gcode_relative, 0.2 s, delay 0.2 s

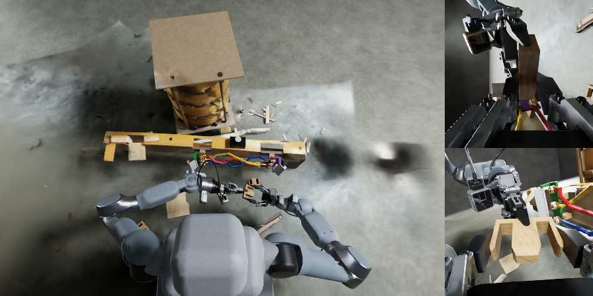R 275 -169 339, 29 96 2, 94 -28 -21, 72. L 279 -158 339, -8 -94 -33, -12 34 -93, 20. Camera 57 -22 1546, 36 -2 -93, -2 -100 1

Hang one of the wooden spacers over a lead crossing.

T1 G91 G1 X0.7 Y0.6 Z0.2 A0.0 B0.0 C0.0 S86.5
T2 G91 G1 X-0.2 Y-0.1 Z0.1 A-0.1 B0.1 C-0.1 S6.3
